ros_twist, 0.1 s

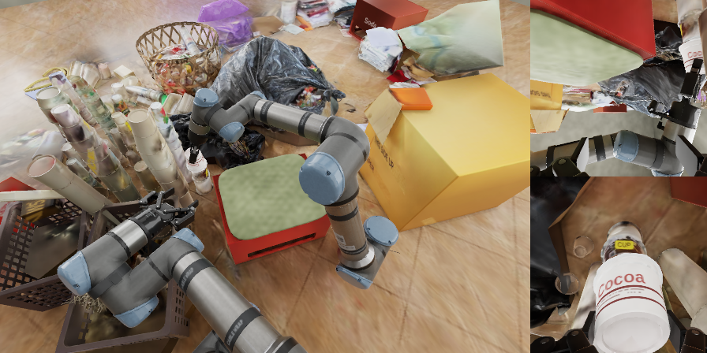R 643 173 239, 18 32 -93, -87 49 0, 71. L 346 264 407, 47 -81 -34, 86 50 0, 88. Camera -97 249 1016, 51 -29 -81, -51 -86 -1

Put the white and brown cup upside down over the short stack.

right_twist: {linear: {x: 0.000, y: 0.000, z: -0.093}, angular: {x: 0.00, y: 0.00, z: 0.00}}
right_gripper: {position: 0.032}
left_twist: {linear: {x: 0.000, y: 0.000, z: 0.000}, angular: {x: 0.00, y: 0.00, z: 0.00}}
left_gripper: {position: 0.088}
